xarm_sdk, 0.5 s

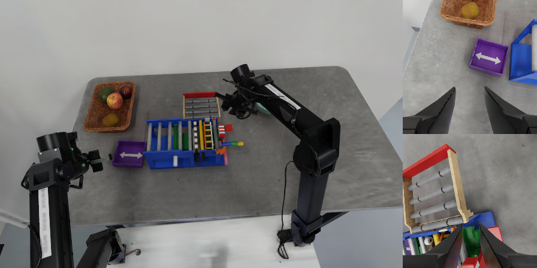R 444 -116 167, 38 28 -88, -28 -87 -40, 20. L 233 349 226, 58 8 -81, 15 -99 2, 35. Camera -134 23 865, 57 -4 -82, -8 -100 -1
right.set_servo_cartesian([443.6, -116.2, 167.0, -155.5, -14.6, -24.3])
right.set_gripper_position(201)
left.set_servo_cartesian([233.2, 348.8, 225.7, 178.8, -35.7, 9.6])
left.set_gripper_position(342)

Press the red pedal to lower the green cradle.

right.set_servo_cartesian([424.1, -121.5, 140.3, -152.2, -4.4, -29.4])
left.set_servo_cartesian([232.9, 349.0, 225.6, 178.8, -35.7, 9.6])
left.set_gripper_position(334)
